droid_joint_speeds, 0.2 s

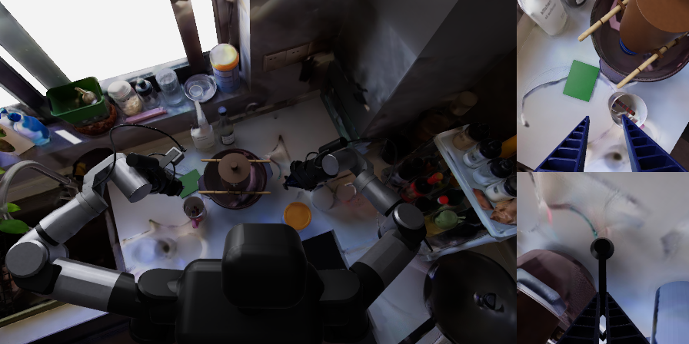R joints -60 -62 58 -85 -105 60 -23, 409 -137 94, 7 49 -87, -64 -64 -42, 8. L joints -53 96 -37 -123 99 67 80, 358 245 242, 27 -27 -92, -60 -80 6, 40. Camera 31 -7 1263, 34 -1 -94, 0 -100 2

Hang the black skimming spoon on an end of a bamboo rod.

[0.42, 0.05, -0.36, 0.21, -0.49, 0.17, 0.40, 1.00, 0.00, 0.00, 0.00, 0.00, 0.00, 0.00, 0.00, 0.61]
